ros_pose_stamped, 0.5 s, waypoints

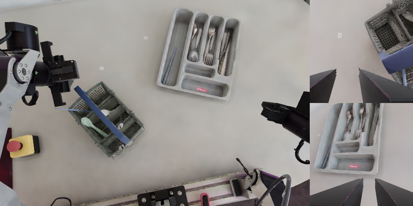R 226 -341 218, 64 11 -76, -27 -90 -35, 15. L 427 205 211, 35 -13 -93, -93 2 -36, 30. Camera 147 -1 762, 26 -5 -96, -19 -98 0
right_pose: {position: {x: 0.2262, y: -0.3413, z: 0.2178}, orientation: {x: -0.918, y: 0.190, z: -0.325, w: 0.124}}
right_gripper: {position: 0.0151}
left_pose: {position: {x: 0.4265, y: 0.2052, z: 0.2113}, orientation: {x: -0.677, y: 0.710, z: -0.173, w: 0.083}}
left_gripper: {position: 0.0302}

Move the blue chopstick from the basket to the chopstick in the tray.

right_pose: {position: {x: 0.2262, y: -0.3412, z: 0.2179}, orientation: {x: -0.918, y: 0.189, z: -0.325, w: 0.124}}
right_gripper: {position: 0.0164}
left_pose: {position: {x: 0.3428, y: 0.2650, z: 0.1980}, orientation: {x: -0.600, y: 0.792, z: -0.106, w: 0.037}}
left_gripper: {position: 0.0300}
